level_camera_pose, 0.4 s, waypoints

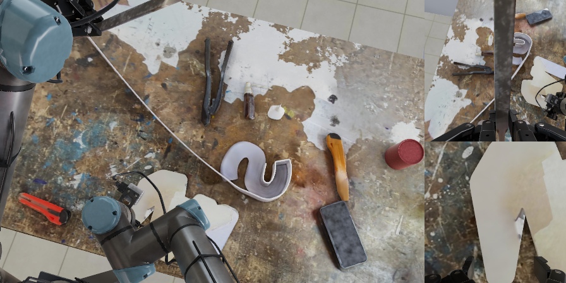R -228 1143 48, 0 100 -1, 84 0 -54, 77. L -199 614 349, 24 97 -2, -6 -1 -100, 20. Camera 1174, 0 97 23, 100 0 0
R443786262500600499584500446077 L450653337524597498494499400020

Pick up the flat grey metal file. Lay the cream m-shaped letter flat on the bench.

R443783262500600500584500446088 L450653337524597498494499400000
